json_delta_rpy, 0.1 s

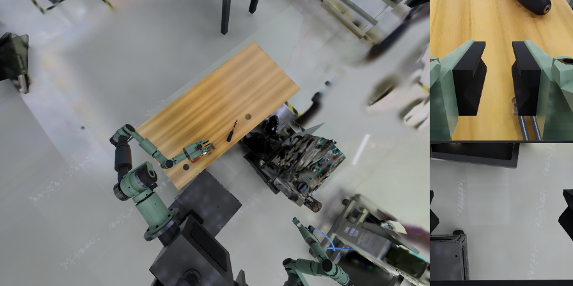R 404 -459 139, 26 0 -97, -2 -100 -1, 75. L 386 362 74, 83 -20 -53, -26 -96 -3, 18. Camera 311 221 1191, 10 9 -99, 68 -73 0

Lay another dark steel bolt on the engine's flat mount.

{"left": {"position": {"x": -24.3, "y": 7.7, "z": -3.5}, "rotation": {"roll": 0.0, "pitch": 1.5, "yaw": -2.4}, "grip": 0.25}}
